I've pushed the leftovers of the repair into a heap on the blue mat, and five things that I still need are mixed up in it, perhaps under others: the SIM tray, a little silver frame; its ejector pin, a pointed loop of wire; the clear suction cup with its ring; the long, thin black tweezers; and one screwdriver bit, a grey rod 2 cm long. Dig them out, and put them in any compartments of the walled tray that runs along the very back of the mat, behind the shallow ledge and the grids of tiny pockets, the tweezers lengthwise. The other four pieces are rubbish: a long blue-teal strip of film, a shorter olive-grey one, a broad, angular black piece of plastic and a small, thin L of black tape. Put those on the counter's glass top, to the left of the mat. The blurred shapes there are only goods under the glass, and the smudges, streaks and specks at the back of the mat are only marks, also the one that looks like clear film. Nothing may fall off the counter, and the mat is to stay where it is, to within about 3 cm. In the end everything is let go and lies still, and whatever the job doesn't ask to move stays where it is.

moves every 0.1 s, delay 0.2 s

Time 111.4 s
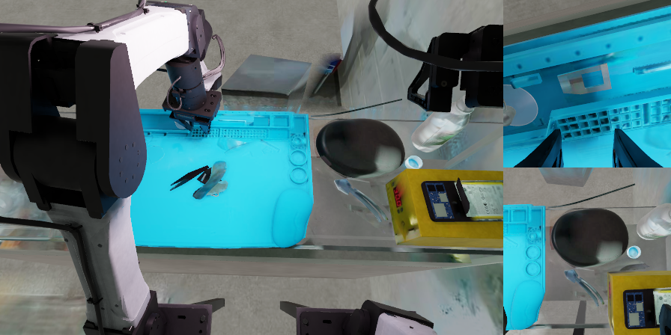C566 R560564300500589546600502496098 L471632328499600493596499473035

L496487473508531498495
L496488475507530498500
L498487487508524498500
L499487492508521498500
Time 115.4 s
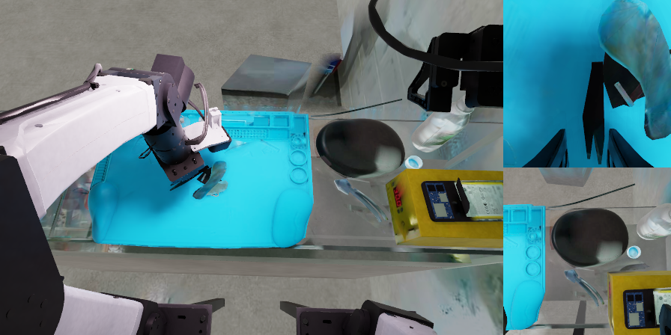C566 R560564300500589546600502496098 L467631304500600504555503416028

L499518492495497500500
L498517491495498500500
L498516491495498500500
L498516490495498500500
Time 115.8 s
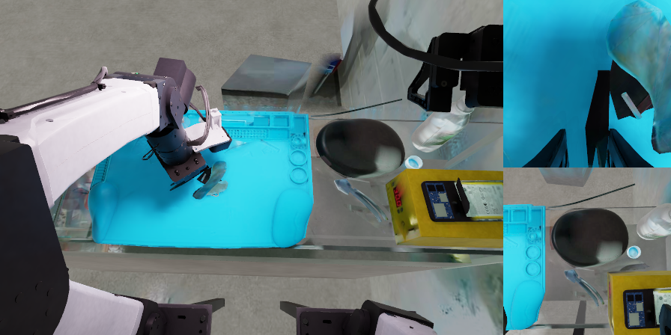C566 R560564300500589546600502496098 L467633305500600504557504418028

L498515490494498500500
L498514489494498500500
L498514490494498500500
L498513490495498500500
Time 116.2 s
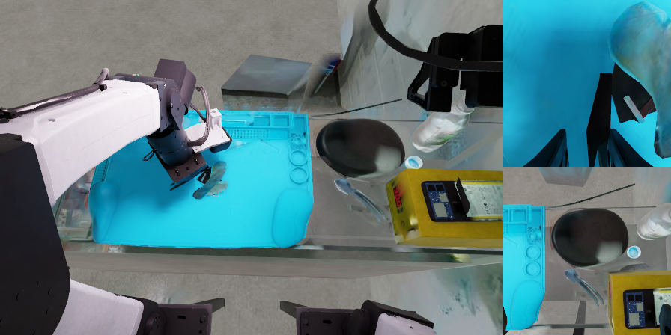C566 R560564300500589546600502496098 L467633305500600505557504418028

L498511491495499500500
L499507494497499500500
L500504496
L500504496
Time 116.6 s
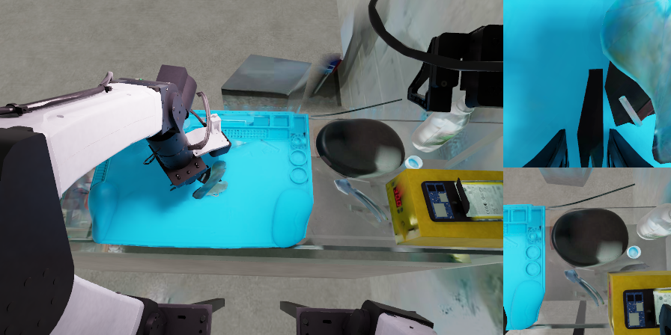C566 R560564300500589546600502496098 L467636304499600501558502418028

L500504496
L500504496
L500504496
L500503497
L500504497
L500504497
L500504497
L500504497
L500502497
L500501497
L500501497498500500481
L500501497498500500481
L499501499499500501491
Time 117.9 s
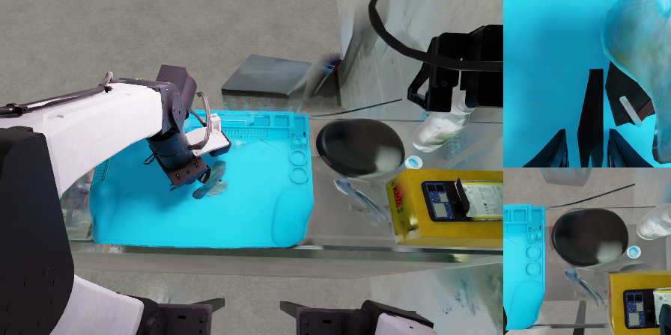C566 R560564300500589546600502496098 L467636303500600501558501419024

L498501499500500501495
L498501499500500501494
L498501499500500501494
L499496500500500501504
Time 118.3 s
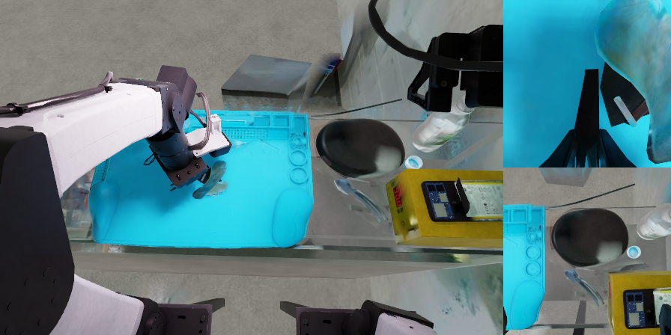C566 R560564300500589546600502496098 L467636303501600500558500419016

L499491502
L499479500
L499468499
L499469500
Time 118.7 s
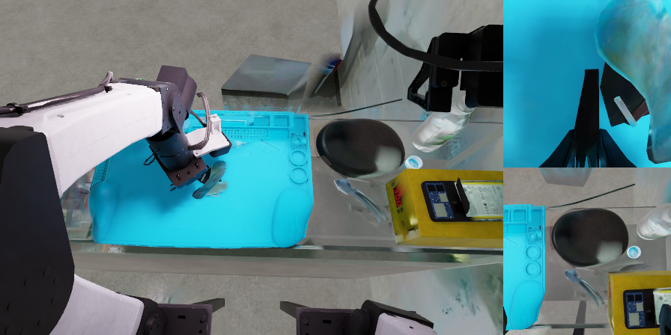C566 R560564300500589546600502496098 L467636303500600500558500419016

L501473504
L501478505504501500500
L501481506504501500500
L502481509505501499500
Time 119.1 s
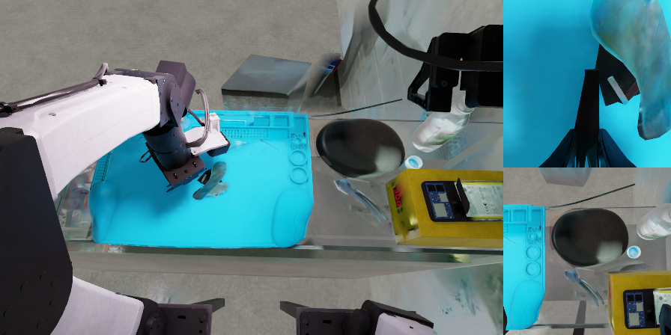C566 R560564300500589546600502496098 L467633301499600495559497419016

L502482510506501499500
L502484509506501499500
L502490505504501499500
L501496501
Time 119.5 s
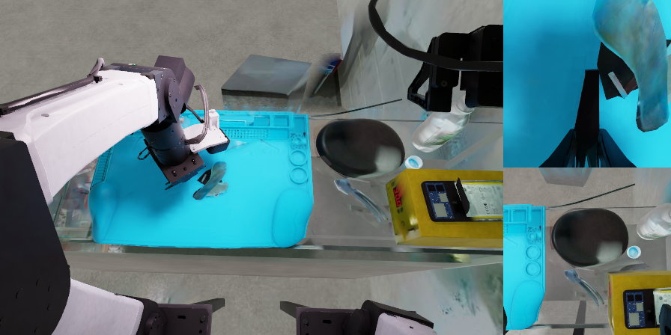C566 R560564300500589546600502496098 L467630302499600498559499419016

hold
hold
hold
hold
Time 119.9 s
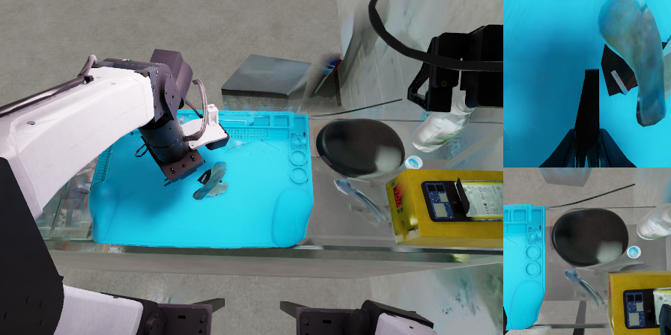C566 R560564300500589546600502496098 L467628303499600500558500419016

L495500508500505500500
L490500515500509500500
L483500524500512500500
L479503528498514500500
L478505527497516500500
L478505526497517500500
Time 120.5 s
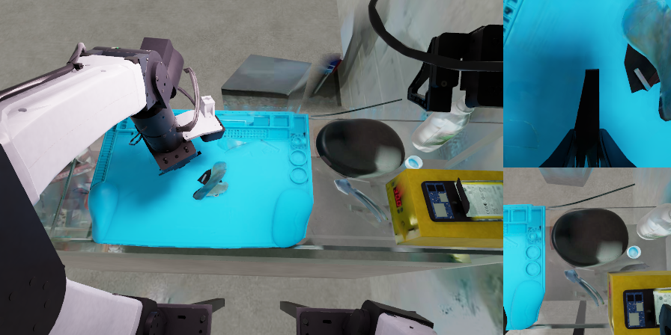C566 R560564300500589546600502496098 L463626308499600503553503415016

L478505525497517500500
L478505525496518500500
L479506525496518500500
L479506525496518500500
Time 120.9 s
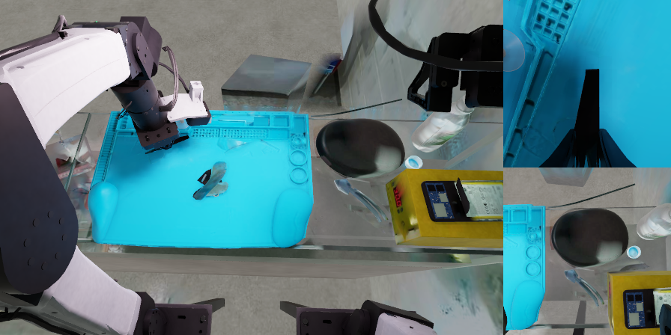C566 R560564300500589546600502496098 L456625319499600503540503408016

L479508523496517500500
L478509523495517500500
L479513520495516500500
L482517516495515500500
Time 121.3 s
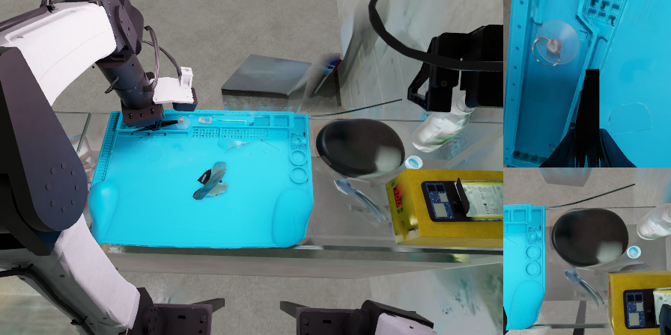C566 R560564300500589546600502496098 L449624329499600504525504403016

L486519510495513499500
L491521504495512499500
L495522502495511499500
L497522500496510499500
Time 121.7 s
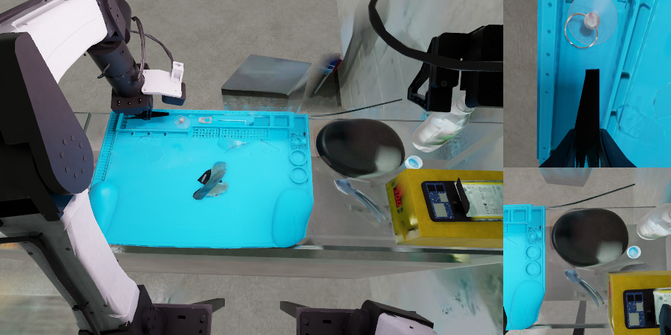C566 R560564300500589546600502496098 L443626336499600503512503401016

L498521501497508499500
L498520501498505499500
L499521501498502499500
L499522500
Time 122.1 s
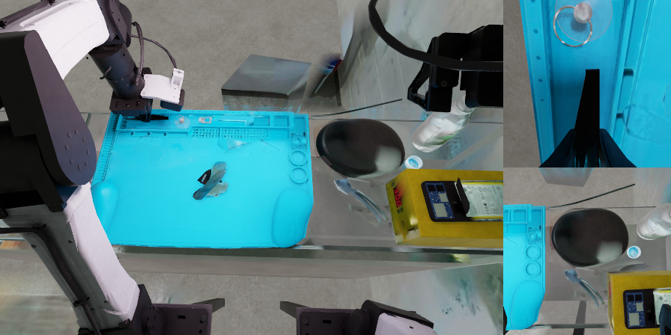C566 R560564300500589546600502496098 L442629337499600501502501400016

L499523499497500499500
L499522499496500499500
L499520497496500499514
L500518497496500499508
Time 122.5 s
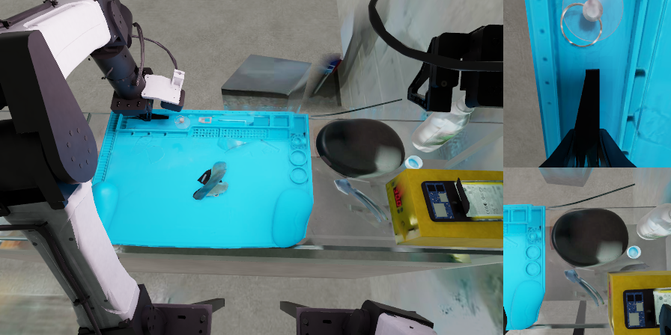C566 R560564300500589546600502496098 L442631338499600503501503400016

L500515497497500499500
L499515497497500499500
L500515497497500499500
L500515497497499499500
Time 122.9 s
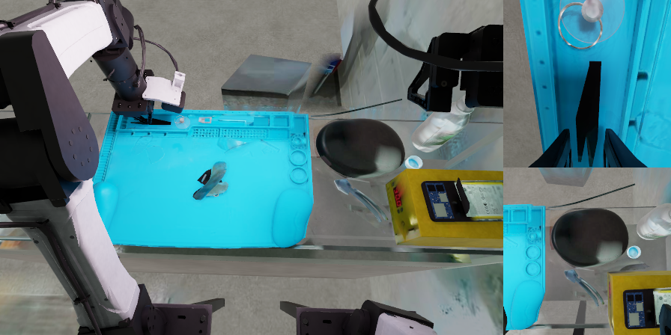C566 R560564300500589546600502496098 L442632338499600502501502400024

L500513497497499499500
L500509496
L500505497
L500502498
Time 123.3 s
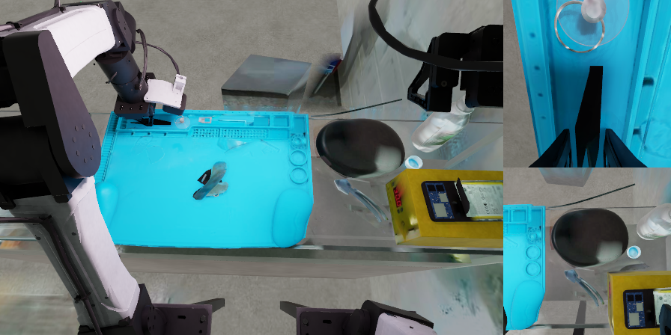C566 R560564300500589546600502496098 L442635338499600500500500400024

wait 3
L501494502
L500487505
L502479504500492500500
L504470503500484500500
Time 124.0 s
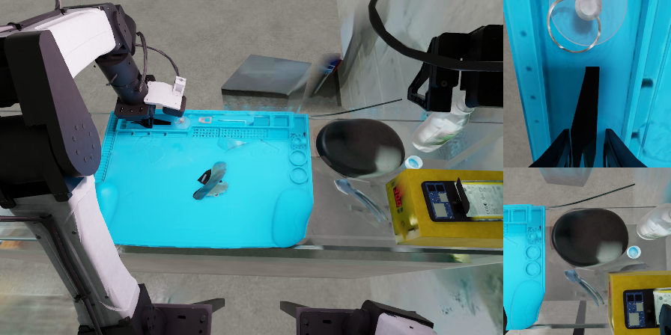C566 R560564300500589546600502496098 L442636338499600499501499400024

L513472492500477500505
L522474484500474500505
L529478478501472500509
L535477478502472500506
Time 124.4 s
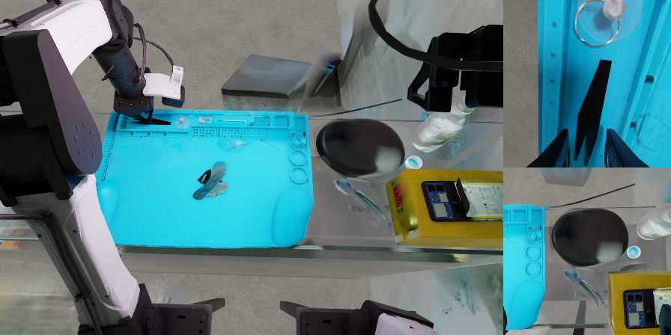C566 R560564300500589546600502496098 L442632338499600499512499401025

L535479481504471501509
L532483484505470501506
L531485485506469501509
L531486486506469501506
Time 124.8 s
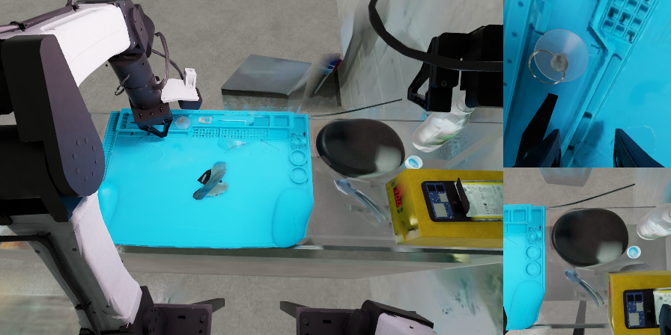C566 R560564300500589546600502496098 L451630330500600494536495407036

L531485487507469501500
L532485488507469501500
L532486487507469501500
L532487487507469501500
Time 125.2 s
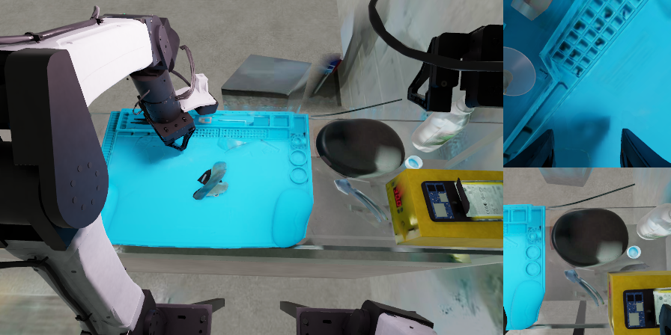C566 R560564300500589546600502496098 L462631321499600493563496423045

L532488486506468500500
L530487488506469500500
L522487494507476500500
L518487496507479500500
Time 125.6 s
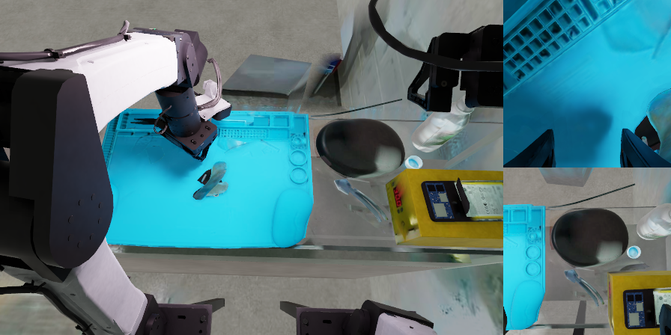C566 R560564300500589546600502496098 L470631315499600494580497440045

L516488496506482500500
L516488496506483500500
L516488497506486500500
L512488499506489500500
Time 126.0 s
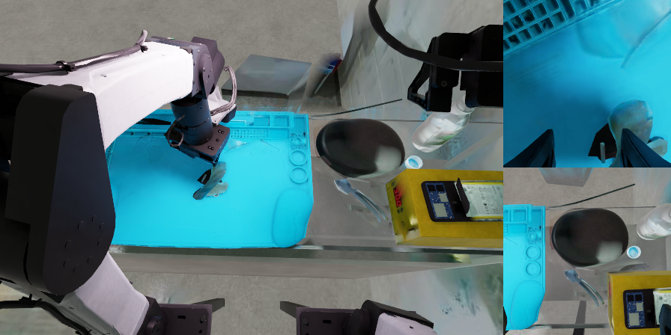C566 R560564300500589546600502496098 L477631311499600494592499460045

L509487500506489500500
L509487501506489500500
L510488500506488500500
L510488499506488500500
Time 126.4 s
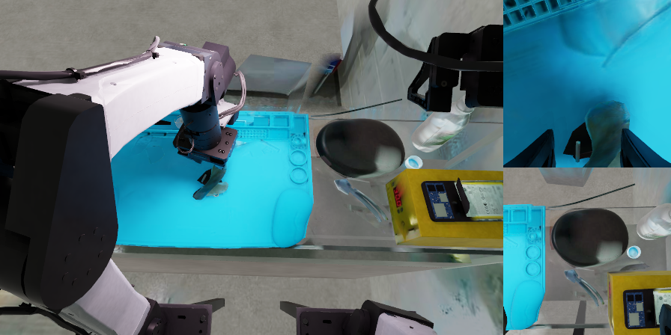C566 R560564300500589546600502496098 L480631309499600494595499470045

L509488499506489500500
L507487502506492500500
L505487504506495500500
L503488505505497500500
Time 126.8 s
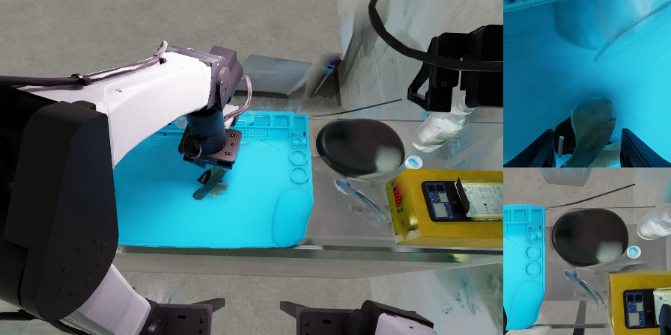C566 R560564300500589546600502496098 L482631307499600495598500481045

L503488505505499500500
L503488505506500499500
L503488505506500499500
L502489505505500500500
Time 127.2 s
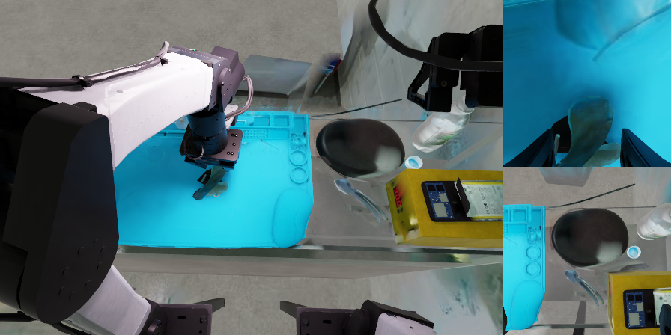C566 R560564300500589546600502496098 L483631307499600495599500484045

L501493503503500500500
L500498502
hold
hold
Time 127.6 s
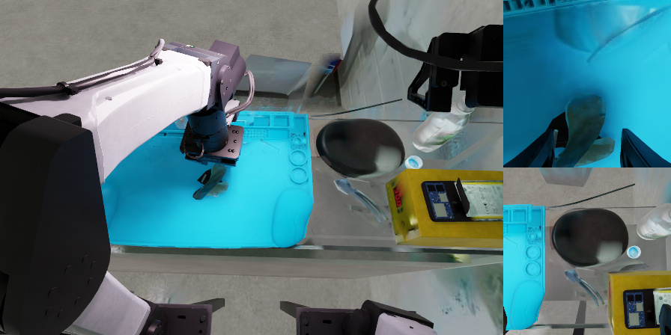C566 R560564300500589546600502496098 L484628308500600499599500484045

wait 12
L499507499
L499512499500499500500
L498516498
L497519495
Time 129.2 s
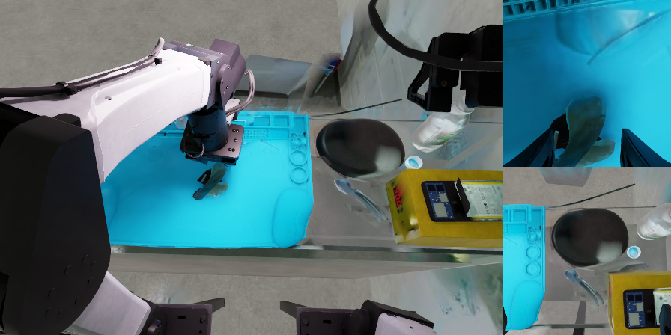C566 R560564300500589546600502496098 L484628308500600500599500484045

L497518494498499501500
L498517495497498501500
L498518495497497501500
L498520495497497501500
